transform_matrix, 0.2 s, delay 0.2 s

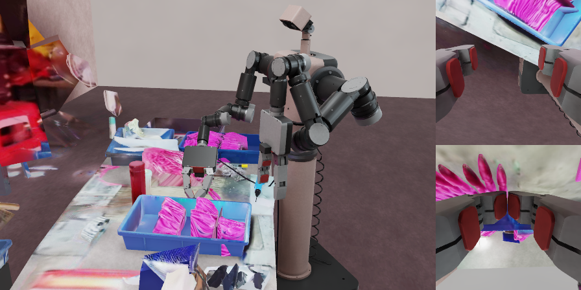R 511 72 26, 37 76 -53, -89 45 2, 11. L 343 412 202, 1 -3 -100, -2 -100 3, 106. Camera 996 1677 874, -32 -88 -34, -94 34 0
right matrix: -0.260 -0.891 0.372 0.511 -0.466 0.453 0.760 0.072 -0.845 0.024 -0.534 0.026; gripper: 0.011
left matrix: 1.000 -0.017 0.014 0.343 -0.017 -0.999 -0.032 0.412 0.015 0.032 -0.999 0.202; gripper: 0.106

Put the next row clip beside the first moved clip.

right matrix: -0.264 -0.892 0.367 0.488 -0.472 0.451 0.757 0.080 -0.841 0.026 -0.540 0.024
left matrix: 1.000 -0.016 0.014 0.343 -0.016 -0.999 -0.032 0.412 0.015 0.032 -0.999 0.202
